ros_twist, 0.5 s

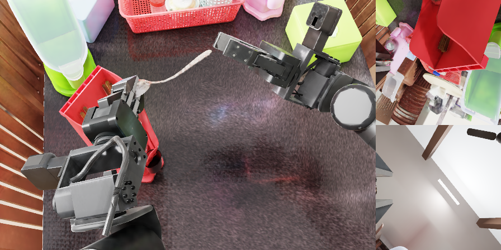R 488 -165 323, 41 74 53, 82 -4 -58, 31. L 493 5 316, 76 -52 -39, 54 17 82, 10. Camera 179 69 888, 35 -18 -92, -46 -89 0

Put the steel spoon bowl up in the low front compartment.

right_twist: {linear: {x: -0.031, y: -0.015, z: -0.035}, angular: {x: -0.62, y: -0.08, z: -0.04}}
right_gripper: {position: 0.032}
left_twist: {linear: {x: 0.013, y: 0.059, z: 0.040}, angular: {x: 0.57, y: -0.25, z: -0.20}}
left_gripper: {position: 0.000}
